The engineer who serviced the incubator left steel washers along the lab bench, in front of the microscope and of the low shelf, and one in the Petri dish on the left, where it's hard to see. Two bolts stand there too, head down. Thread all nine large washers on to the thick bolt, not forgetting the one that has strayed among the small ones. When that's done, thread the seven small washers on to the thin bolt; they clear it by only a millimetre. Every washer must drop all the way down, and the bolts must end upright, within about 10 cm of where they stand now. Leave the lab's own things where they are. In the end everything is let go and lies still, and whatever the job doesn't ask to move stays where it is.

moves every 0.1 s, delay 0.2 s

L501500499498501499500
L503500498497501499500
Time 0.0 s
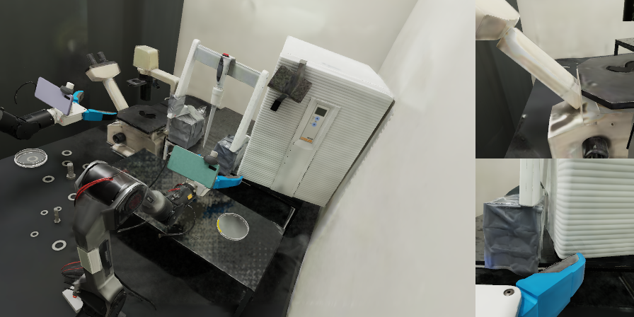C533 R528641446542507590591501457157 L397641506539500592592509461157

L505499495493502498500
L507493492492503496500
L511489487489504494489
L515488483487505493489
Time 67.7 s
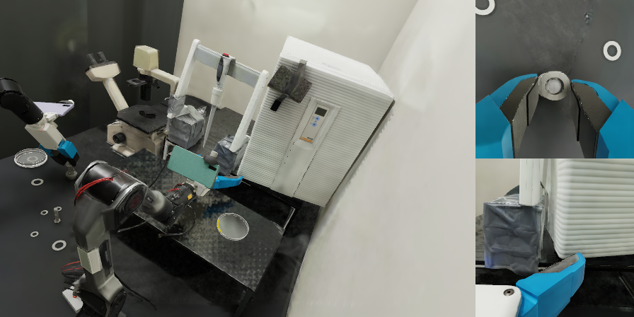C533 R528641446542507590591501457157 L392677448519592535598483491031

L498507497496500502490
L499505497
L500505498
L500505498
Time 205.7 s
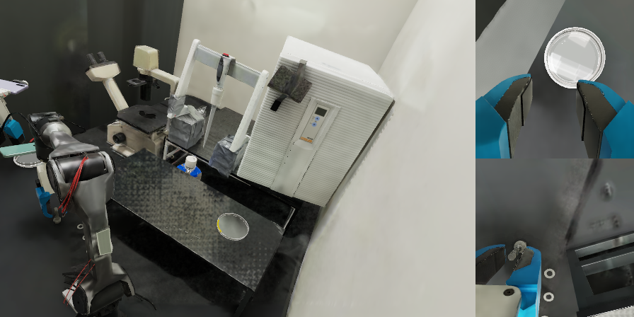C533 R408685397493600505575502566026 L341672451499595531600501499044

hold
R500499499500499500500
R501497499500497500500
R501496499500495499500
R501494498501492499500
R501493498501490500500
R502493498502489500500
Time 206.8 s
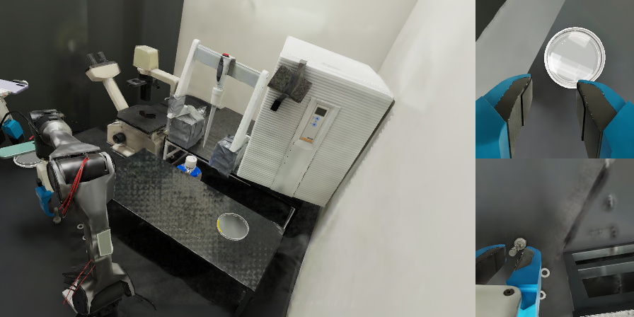C533 R409682397494600506563500577026 L341672451499595531600501499044

R504494496503486500500
R504495495503485500500
R504495495503485500500
R504495497503484500500
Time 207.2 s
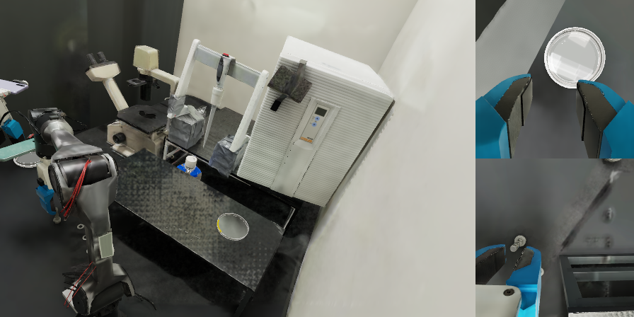C533 R410679397493599507549497587026 L341672451499595531600501499044

R503495498503484500500
R504495498504483499500
R505495498504483499500
R506496498504482498500
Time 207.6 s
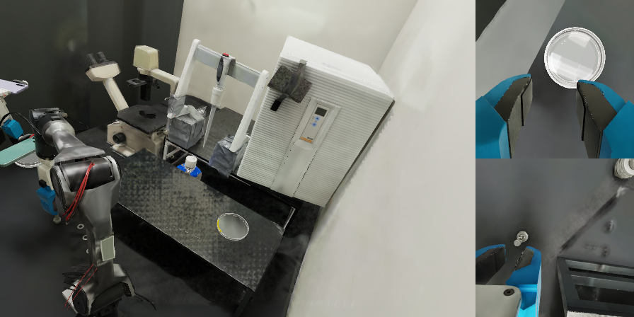C533 R410678396492599509533495594026 L341672451499595531600501499044

R507496499504481498500
R508496498503480498500
R508497498503479498500
R509498497503478497500
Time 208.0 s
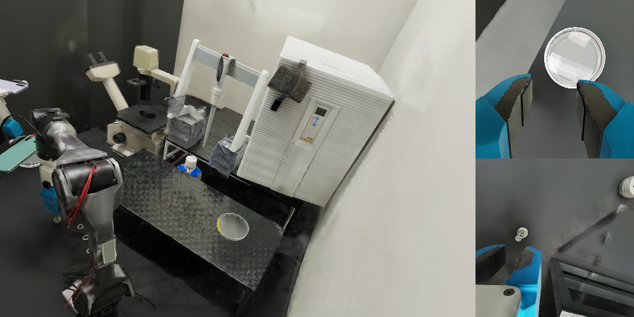C533 R411676396491599511513490599026 L341672451499595531600501499044

R512498497503478496500
R513499497503477496500
R513500498503477496500
R513502498503476496500
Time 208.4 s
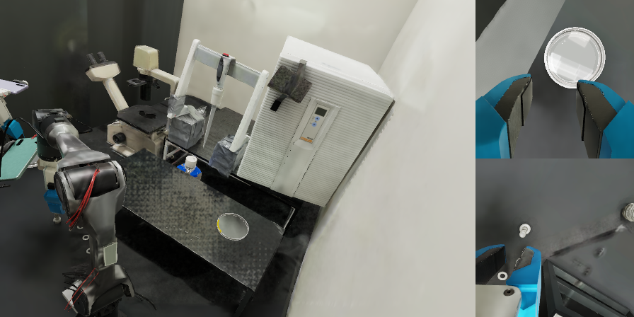C533 R413675396491599512491488599026 L341672451499595531600501499044

R513503498502476496500
R513504499502476495500
R513505499502476495500
R513506499502476495500
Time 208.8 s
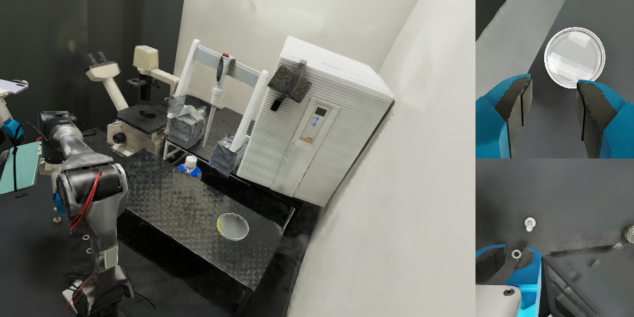C533 R416675396492599512464486592026 L341672451499595531600501499044

R513507499502476495500
R513509499502476495500
R512510499502476496500
R512516500501480496500
